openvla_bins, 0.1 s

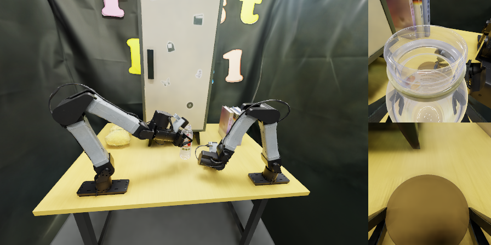R 149 213 891, -12 5 99, 99 2 12, 95. L 13 78 756, 77 18 61, 52 38 -77, 60. Camera 557, 7 -91 -40

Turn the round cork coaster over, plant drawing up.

128 125 126 128 128 128 237 128 128 128 128 128 128 145
